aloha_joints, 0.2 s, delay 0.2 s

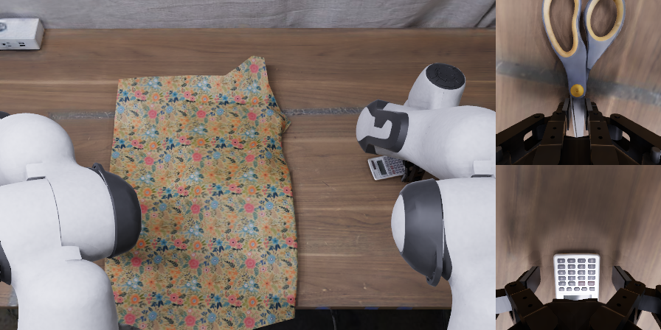R joints 3 38 -10 -110 12 147 19, 618 -323 20, 0 1 -100, -98 -20 0, 85. L joints -7 45 35 -105 -37 138 84, 568 531 29, -1 0 -100, -98 -18 1, 16. Camera 35 32 1146, 46 -1 -89, -1 -100 0
[-0.117, 0.792, 0.614, -1.835, -0.654, 2.408, 1.469, 0.19, 0.059, 0.662, -0.182, -1.913, 0.211, 2.558, 0.326, 1.00]

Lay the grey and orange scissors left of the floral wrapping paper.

[-0.114, 0.794, 0.612, -1.831, -0.654, 2.410, 1.466, 0.53, 0.059, 0.662, -0.183, -1.913, 0.211, 2.558, 0.326, 0.91]
